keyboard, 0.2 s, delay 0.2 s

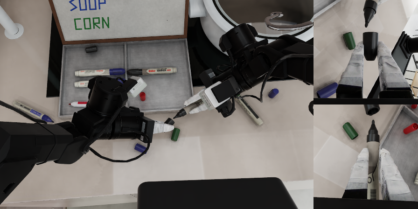R 82 600 216, -73 64 -25, -51 -26 82, 16. L 19 600 171, 83 54 15, 54 -70 -46, 18. Camera 684, 0 94 35, 100 0 0

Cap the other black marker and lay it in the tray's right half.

R> x16 L> d2 w2 x18
